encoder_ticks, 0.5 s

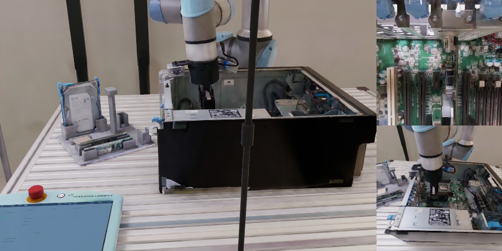R joints 57 -87 125 -127 -84 -121, 438 -99 85, 2 11 -99, -100 6 -1, 38. Camera 1336 -261 463, -92 11 -39, 12 99 -1
2702,1058,3470,599,1088,673,38

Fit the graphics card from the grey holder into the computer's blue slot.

2700,943,3306,877,1089,672,37
